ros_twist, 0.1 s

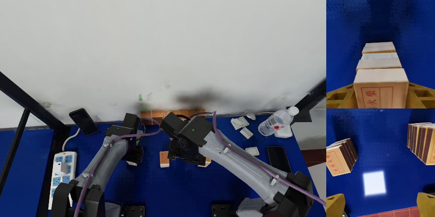R 189 -30 158, -1 -1 -100, -21 -98 1, 73. L 217 182 61, -2 0 -100, -21 -98 0, 37. Camera 23 53 846, 47 0 -88, -2 -100 -1

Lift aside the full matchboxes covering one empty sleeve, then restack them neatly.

right_twist: {linear: {x: 0.000, y: 0.000, z: 0.000}, angular: {x: 0.00, y: 0.00, z: 0.00}}
right_gripper: {position: 0.072}
left_twist: {linear: {x: -0.004, y: 0.000, z: 0.000}, angular: {x: 0.00, y: 0.00, z: 0.00}}
left_gripper: {position: 0.030}
